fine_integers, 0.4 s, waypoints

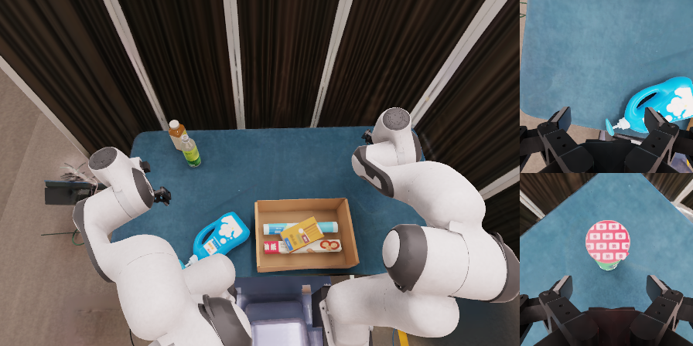R 531 -362 261, 31 -22 -92, -61 -80 -1, 85. L 256 430 283, 2 -3 -100, 30 -95 4, 85. Camera -93 49 1205, 47 3 -88, 5 -100 -1
53075,-36249,26126,28184,-9544,5658,8481,25580,42989,28260,30719,4678,305,8500

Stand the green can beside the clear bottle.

55216,-37649,26500,28016,-8862,6517,8500,24266,47112,29493,30608,6507,-2,8500
